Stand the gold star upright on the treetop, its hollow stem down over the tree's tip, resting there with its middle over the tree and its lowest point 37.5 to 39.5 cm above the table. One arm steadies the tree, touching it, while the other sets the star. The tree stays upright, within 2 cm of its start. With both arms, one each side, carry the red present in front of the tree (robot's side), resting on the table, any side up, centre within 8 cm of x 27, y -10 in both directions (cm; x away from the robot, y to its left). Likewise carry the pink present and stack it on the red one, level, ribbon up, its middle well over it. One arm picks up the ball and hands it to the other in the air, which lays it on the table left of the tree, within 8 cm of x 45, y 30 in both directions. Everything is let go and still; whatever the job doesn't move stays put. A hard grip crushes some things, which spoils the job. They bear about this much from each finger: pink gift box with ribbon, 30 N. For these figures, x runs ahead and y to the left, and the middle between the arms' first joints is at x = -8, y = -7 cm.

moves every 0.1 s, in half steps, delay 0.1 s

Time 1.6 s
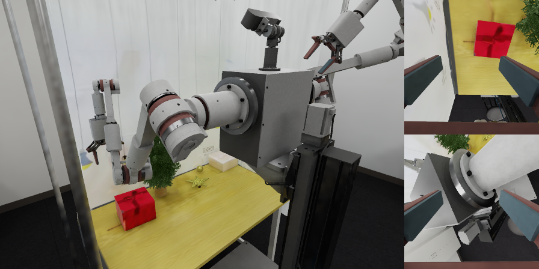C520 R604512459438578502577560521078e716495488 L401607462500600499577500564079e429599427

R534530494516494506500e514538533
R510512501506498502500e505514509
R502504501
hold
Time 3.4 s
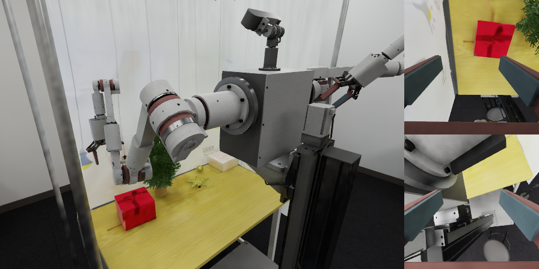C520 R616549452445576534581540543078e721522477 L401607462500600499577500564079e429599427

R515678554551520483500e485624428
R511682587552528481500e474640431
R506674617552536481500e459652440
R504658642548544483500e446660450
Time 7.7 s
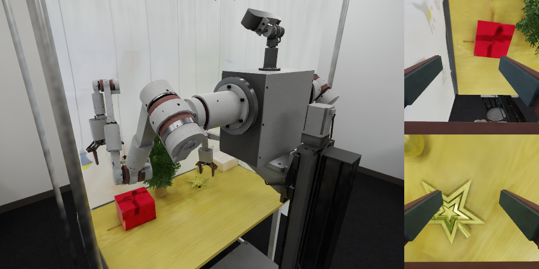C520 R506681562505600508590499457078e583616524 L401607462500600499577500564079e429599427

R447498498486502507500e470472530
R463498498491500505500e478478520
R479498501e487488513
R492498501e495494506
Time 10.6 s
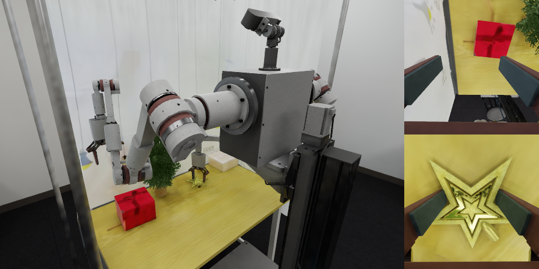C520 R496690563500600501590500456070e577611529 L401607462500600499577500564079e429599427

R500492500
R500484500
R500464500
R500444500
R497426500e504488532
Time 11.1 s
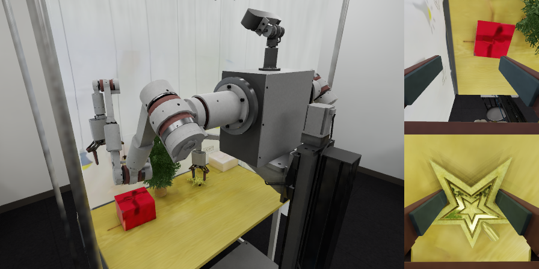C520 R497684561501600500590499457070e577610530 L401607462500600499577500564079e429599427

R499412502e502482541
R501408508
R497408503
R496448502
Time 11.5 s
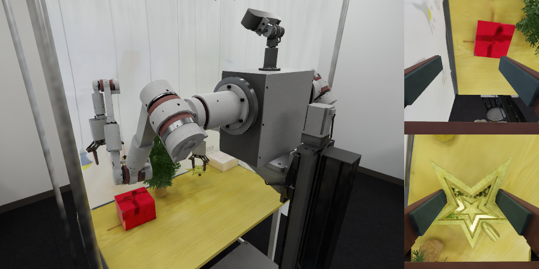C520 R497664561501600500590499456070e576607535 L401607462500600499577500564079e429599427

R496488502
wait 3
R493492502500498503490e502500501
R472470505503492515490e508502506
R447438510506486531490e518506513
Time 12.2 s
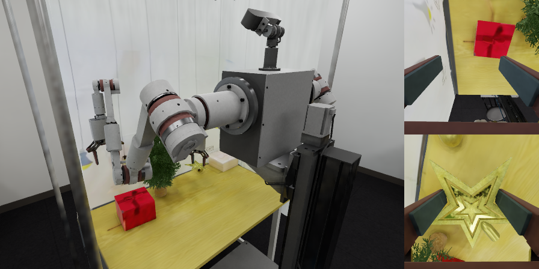C520 R493659562495600501591505459070e577606537 L401607462500600499577500564079e429599427

R434406513509480542490e526508516
R429374514515474551490e531510518
R431344510519470558490e535510521
R446320505523470560490e538510524
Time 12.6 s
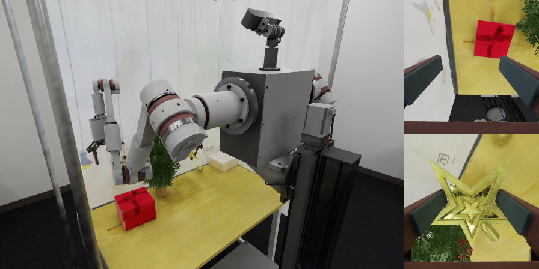C520 R477632565457590507588543480070e582608541 L401607462500600499577500564079e429599427

R467310496527470559490e537508521
R487310487529472556490e536508519
R507322480529476550490e534506518
R519346477525482542490e528504516
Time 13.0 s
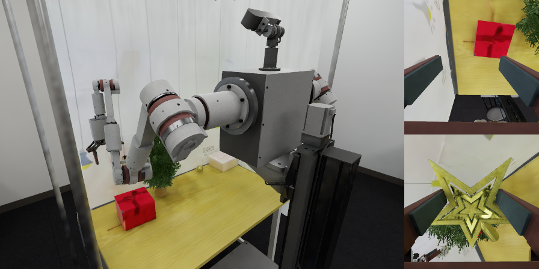C520 R473591562422562510563577510070e589609545 L401607462500600499577500564079e429599427

R522382477520486532490e522504511
R516436487512492517490e513502506
R508478496503498505490e506500502
R501496498
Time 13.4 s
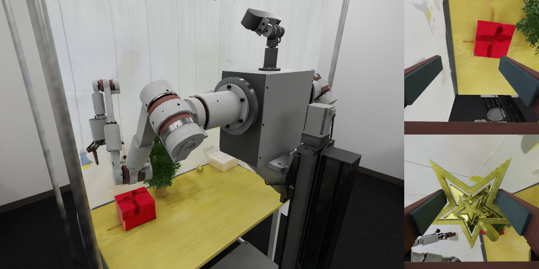C520 R476575558413548510549584521070e592610547 L401607462500600499577500564079e429599427

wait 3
R494498498503498503490e501500498
R472492490510492506490e498500499
R448488478518486510490e494498498
R429484469523482516490e494500495
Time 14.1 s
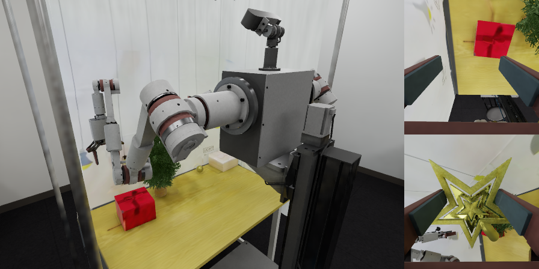C520 R471573556410543508543585531070e592610546 L401607462500600499577500564079e429599427

R418482461529478519490e494500495
R413482451533478523490e491498495
R414480444536478525490e492500494
R419486441538478524490e491500492
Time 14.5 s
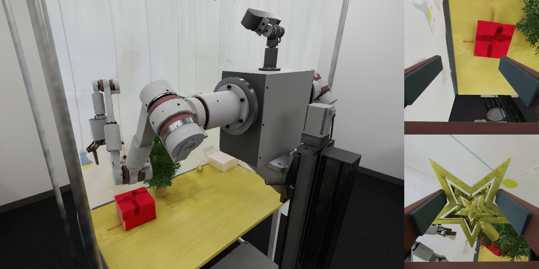C520 R452567546403525500520579558070e591610545 L401607462500600499577500564079e429599427

R428486443536480525490e491500492
R443488447532484524490e492500494
R458492454527488520490e494500495
R470496464520492514490e495500496
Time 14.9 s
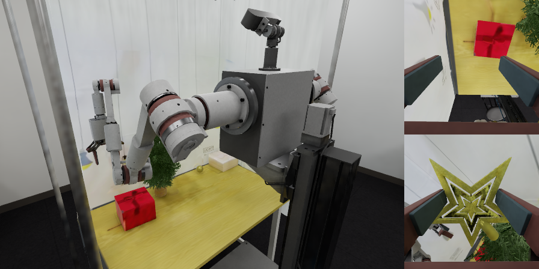C520 R439564535401507492498563578070e589610544 L401607462500600499577500564079e429599427

R482500477512496507490e497500497
R494500492e498500499
hold
hold
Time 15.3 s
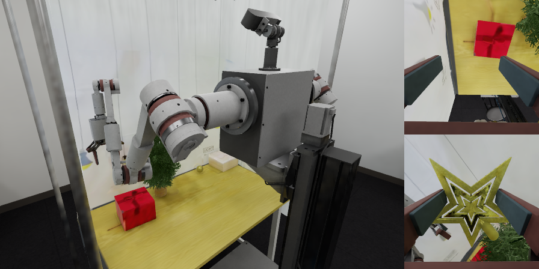C520 R436564532401504491495558581070e589610544 L401607462500600499577500564079e429599427

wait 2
L501504508503506500500e501502498
L504508529513520497500e502506494
L511512556525534495500e505510491
L520512576534548494500e509516486
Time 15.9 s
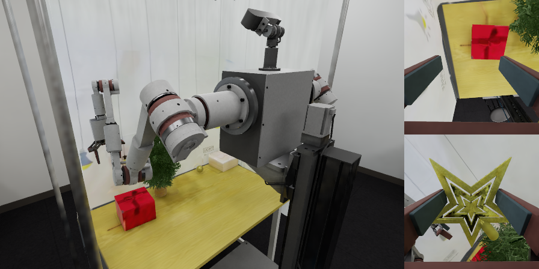C520 R436564532401504490495558581070e589610544 L402609470503599510586493551079e430601426

L531504591541556495500e508518484
L540492599548560498500e511520481
L550478596552560500500e512522479
L556466589554554501500e512520479
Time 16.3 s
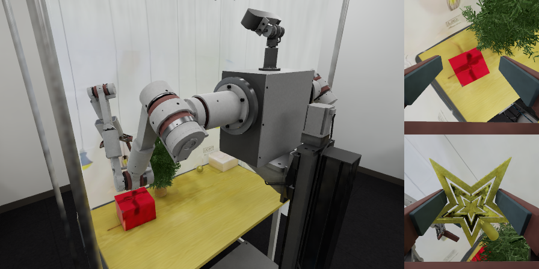C520 R436564532401504490495558581070e589610544 L411606492517590541598481501079e432604422

L554456579553546502500e512520479
L548454558544536503500e508516484
L535460539534526503500e507510488
L519476521520514501500e504506493
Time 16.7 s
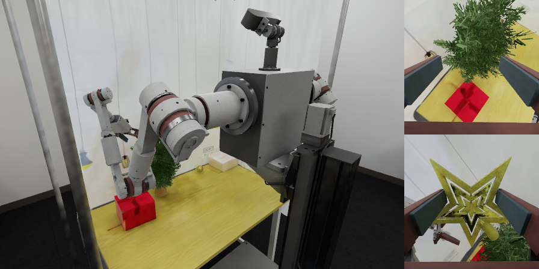C520 R436564532401504490495558581070e589610544 L422597506530572563594489467079e434608419

L508492506506504499500e501502498
hold
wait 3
L506502505504502498500e504504495
L521506515514508496500e516518484
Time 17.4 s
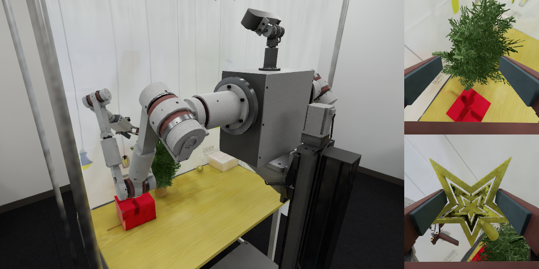C520 R436564532401504490495558581070e589610544 L423595507532569565593490464079e436610417

L541512526523516491500e529530472
L556514533532518487500e542540459
L557510535540516484500e552548447
L552506528547510482500e561550439
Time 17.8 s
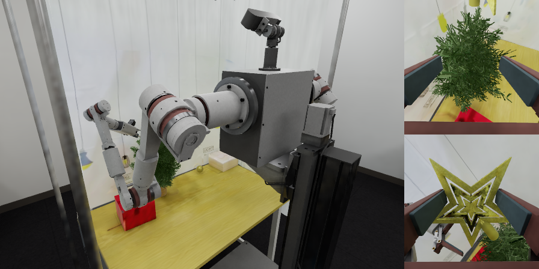C520 R436564532401504490495558581070e589610544 L434596515546547575587494450079e443617409

L538500524547502482500e566548433
L520500514542494481500e564540433
L502500507538488482500e563534438
L488504498530484486500e553526445
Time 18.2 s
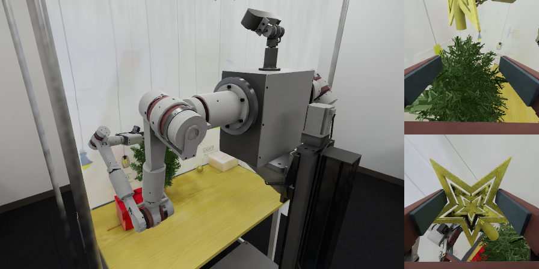C520 R436564532401504490495558581070e589610544 L438594519547512587588500452079e455625397

L484504494522486487500e542518456
L490508494511492493500e525510476
L497506497e511504491
hold
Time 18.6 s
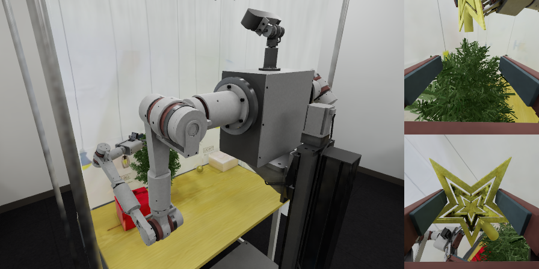C520 R436564532401504490495558581070e589610544 L436595518541501591591500459079e462628390

hold
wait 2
L504506517497500500500e499498510
L516520553489500504500e494494532
L525526576484500507500e487490547
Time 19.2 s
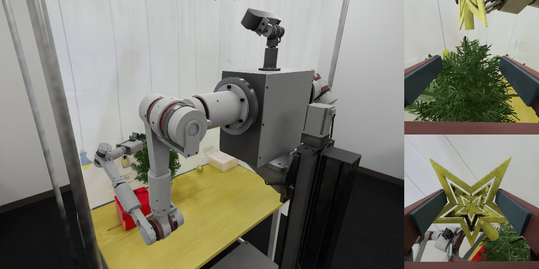C520 R436564532401504490495558581069e589610544 L437598523541505591591499459079e462628392

L524516562489500507500e491492539
L512504526e496496517
L503500503
hold
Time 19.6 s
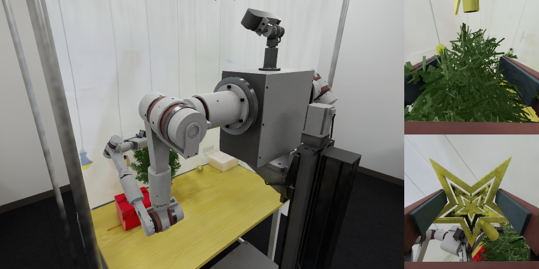C520 R436564532401504490495558581069e589610544 L440600531541510591591500459079e461627397

hold
hold
L499500502498500499460
L500500500498500499460
L500500500500500500460
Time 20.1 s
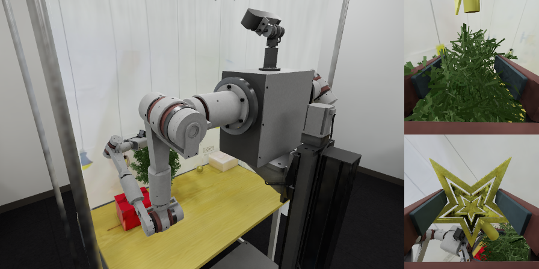C520 R436564532401504490495558581069e589610544 L440600531541510591591499459049e461627397

L500500500500500500460
L500500500500500500466
L500500500500500500481
L500500500500500500492
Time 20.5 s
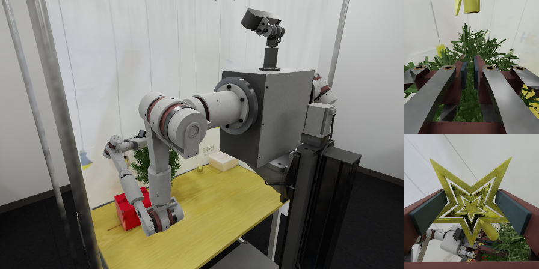C520 R436564532401504490495558581069e589610544 L440600531541510591591500459007e461627397

L502500501500500500493
L500500500500500500494
L500500500500500500494
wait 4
R501508498497500503490e506508492
R501520496497500510490e519522477
R501526496498500509490e520524473
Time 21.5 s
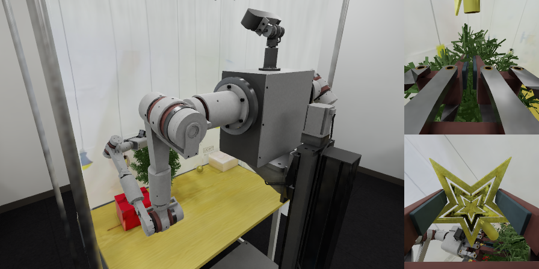C520 R436565531400500490492559580069e590611542 L440600531541510591591500459006e461627397

R503518497e510512485
R501504498
hold
hold
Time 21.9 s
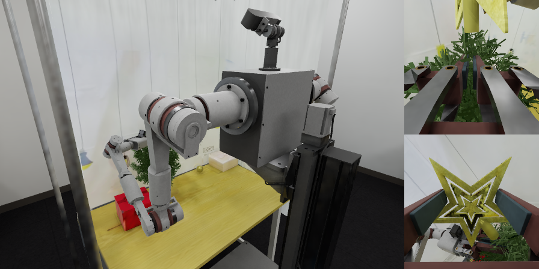C520 R437569531400500491492560580069e593614539 L440600531541510591591500459006e461627397

hold
R500510500e504504495
R499532502e512508492
R499534502e512508495
R500520500e507504498
R500504500
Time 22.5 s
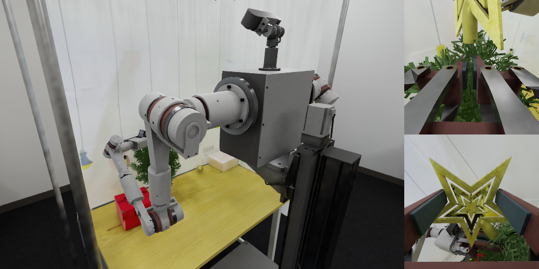C520 R436572531400499490492559580069e594615538 L440600531541510591591500459006e461627397

hold
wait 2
R500504500e501500498
R500510503e504502501
R500510503e504502501
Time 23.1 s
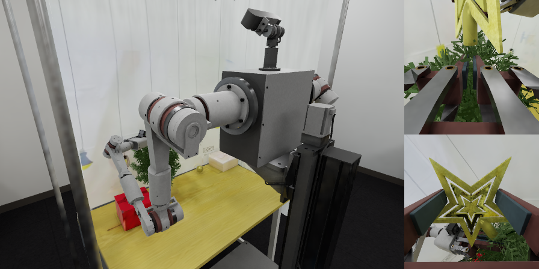C520 R436573531400499490491559580069e594615538 L440600531541510591591500459006e461627397

R502506501e503502500
hold
hold
hold
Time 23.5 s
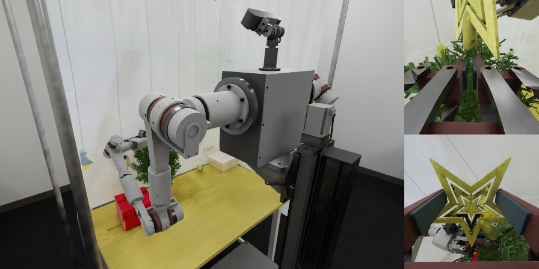C520 R437574531400499491492559580069e594615538 L440600531541510591591500459006e461627397

hold
R500500500500500500514
R500500500500500500510
R500500500500500500508
hold
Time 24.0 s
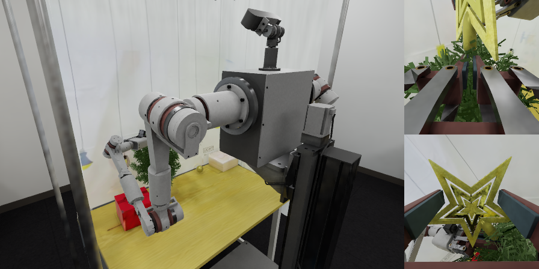C520 R437574531400499491492559580077e595615538 L440600531541510591591500459006e461627397

hold
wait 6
R516500503e511508491
R553500505e536528470
R579502508e556538455
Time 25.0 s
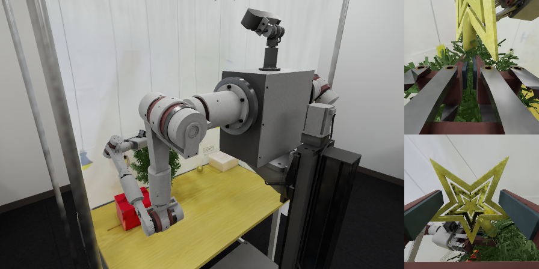C520 R442574532400499490492558581077e598617536 L440600531541510591591500459006e461627397

R568502510e548530462
R530500504e520512483
R507500501
hold
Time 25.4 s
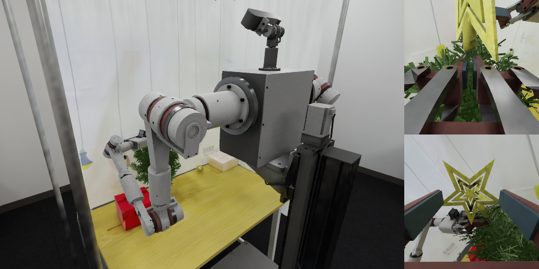C520 R450575532400499491492559580077e604622530 L440600531541510591591500459006e461627397

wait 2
L500500500500500500514
L500500500500500500509
L500500500500500500506
hold
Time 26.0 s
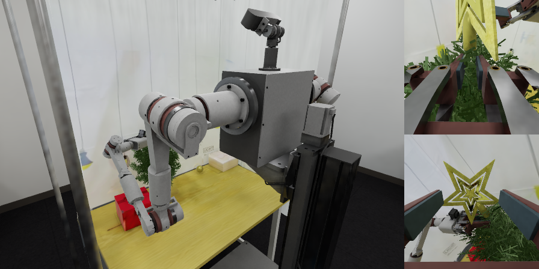C520 R450575532400499491492559580077e604622530 L440600531541510591591500459015e461627397

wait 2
L498496496
L495494491
L493496484
L490498478
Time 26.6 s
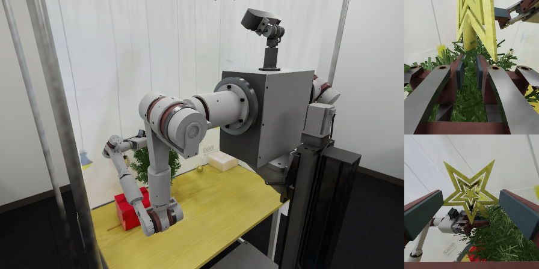C520 R450575532400499491492559580077e604622530 L439599529540510591591500459015e460627396

L491500482
L486488476
L480476465
L477472462
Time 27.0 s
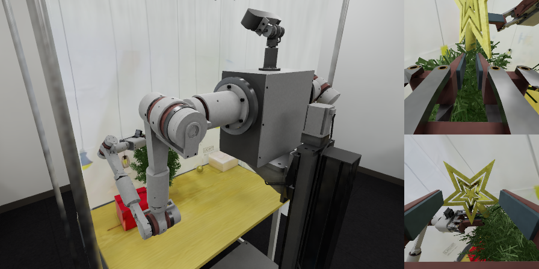C520 R450575532400499491492559580077e604622530 L436596523541510591591499459015e458627393

L477472462
L487484478
L494498495
hold
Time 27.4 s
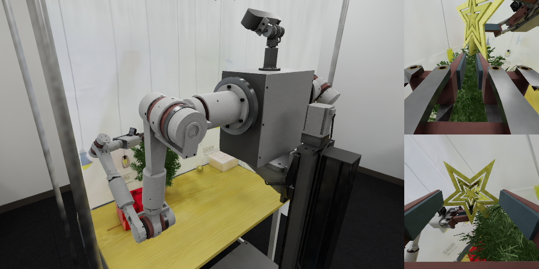C520 R450575532400499491492559580077e604622530 L433593518540511591591499460015e454626391

hold
L500502503499502507500e491496508
L496510505493508528500e475488526
L482520503485512550500e456476547
L459518499481512567500e442466561
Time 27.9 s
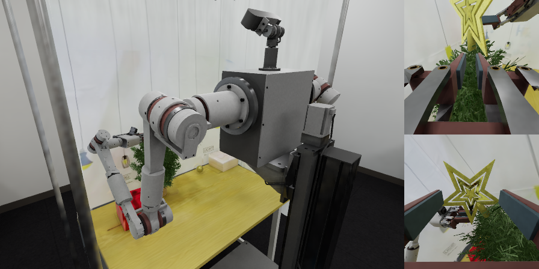C520 R450575532400499491492559580077e604622530 L432596518542525587587516454015e449623396

L432512490476510576500e435456568
L409500478471508575500e433446571
L395486467471504569500e434440570
L398470459473502558500e444442560
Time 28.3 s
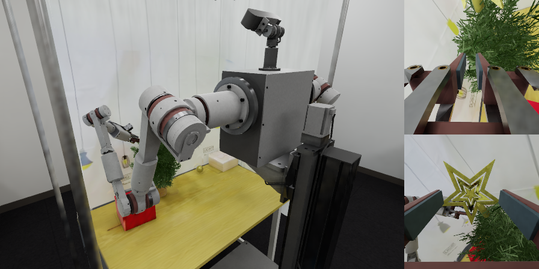C520 R450575532400499491492559580077e604622530 L413599513522563575565548441015e437614409

L418466461477498543500e456450547
L450470479488498527500e475470526
L484486494496500507500e491488511
L497496500
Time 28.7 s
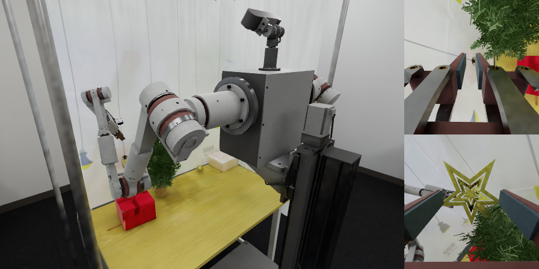C520 R450575532400499491492559580077e604622530 L402594508507574567554554436015e430606417

L500500500
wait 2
L491524495494498501500e503502500
L471582478476496501500e512508502
L457650451454494498500e520512507
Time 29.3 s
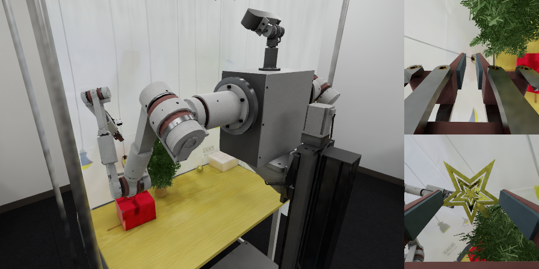C520 R450575532400499491492559580077e604622530 L398602505505579561555549433015e432607417

L460696420437494494500e532516508
L479712388427498491500e536518509
L503696365424502488500e538518508
L522656365429506488500e533516507
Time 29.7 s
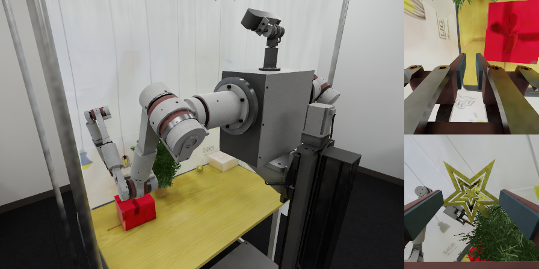C520 R450575532400499491492559580077e604622530 L392645482508599513558505419015e437610419

L526608384444508489500e527512505
L521560429468506492500e517508504
L511522475488502495500e507502501
L503504497
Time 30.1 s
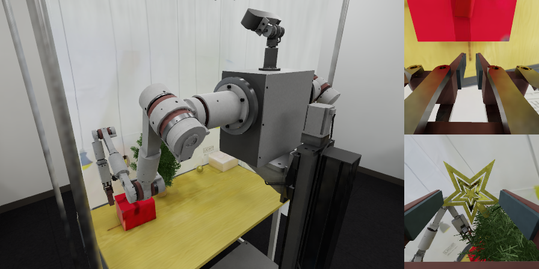C520 R450575532400499491492559580077e604622530 L396661465514598484554479418015e442612419

hold
hold
hold
R496514471508496494500e496498502
R491546399528486482500e483494504
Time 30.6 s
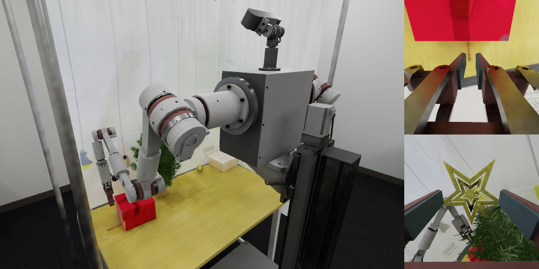C520 R450577530401502489493558581077e603621531 L396661465514598484554479418015e442612420

R495582332551478473500e472488508
R511606303567474467500e465484510
R531606323568476471500e464484509
R538584370558482481500e471486507
